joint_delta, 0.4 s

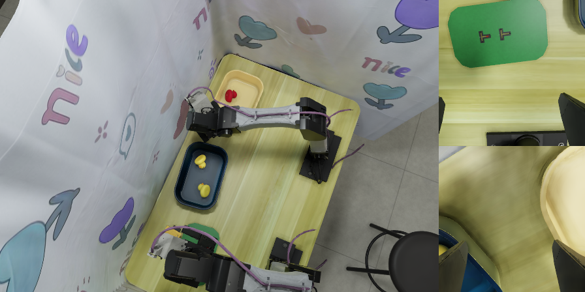R joints 18 108 88 -49 23 43, 408 -144 112, 44 -27 -86, -49 -87 2, 65. L joints 11 86 111 -86 5 10, 282 274 313, 49 1 -87, -1 -100 -1, 87. Camera 234 183 1348, 9 -22 -97, -93 -38 0

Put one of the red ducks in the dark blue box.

R283419397598360224502
